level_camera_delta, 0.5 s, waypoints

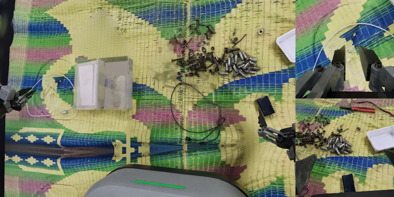R 126 639 2, -22 60 77, 96 1 27, 101. L -765 700 54, 5 87 49, 86 21 -46, 20. Camera 850, -34 94 2, 94 34 0

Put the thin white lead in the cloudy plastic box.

L392550512483513515499
